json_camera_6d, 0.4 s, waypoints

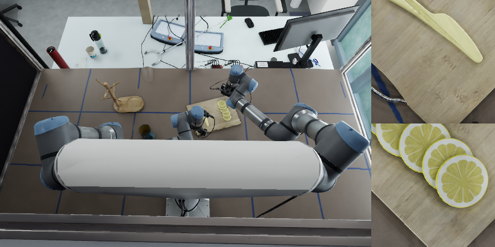R 322 -202 1735, 2 43 90, -87 -44 22, 78. L 74 62 1615, 2 42 91, 87 44 -22, 79. Camera 1516, -2 -42 -91
{"right": {"position": [0.322, -0.202, 1.735], "rotation": [-0.497, 0.789, -0.361, -0.867, -0.444, 0.225], "gripper": 0.078}, "left": {"position": [0.074, 0.062, 1.615], "rotation": [0.492, -0.794, 0.356, 0.870, 0.441, -0.219], "gripper": 0.079}}

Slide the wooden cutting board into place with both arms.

{"right": {"position": [0.320, -0.201, 1.739], "rotation": [-0.496, 0.790, -0.362, -0.868, -0.442, 0.224], "gripper": 0.077}, "left": {"position": [0.075, 0.066, 1.619], "rotation": [0.493, -0.794, 0.356, 0.870, 0.442, -0.220], "gripper": 0.079}}
